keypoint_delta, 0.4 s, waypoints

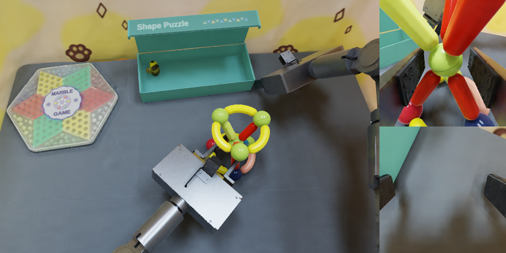R 225 616 430, -24 85 47, 89 -1 46, 94. L 95 558 206, 66 19 73, 74 1 -67, 45. Camera 647, -1 91 41, 100 1 0

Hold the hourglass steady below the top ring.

R497501498499501498498502499 L499503500497498503503498497
